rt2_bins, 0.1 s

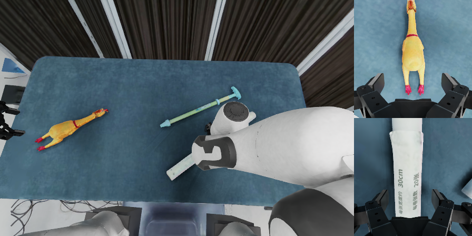R 370 -160 38, -1 0 -100, -77 -64 0, 64. L 348 577 202, 19 -29 -94, -83 -55 0, 85. Camera 144 -19 844, 38 4 -92, 8 -100 -1

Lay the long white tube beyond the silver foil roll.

0 128 128 128 128 128 128 62 128 128 128 128 128 128 0
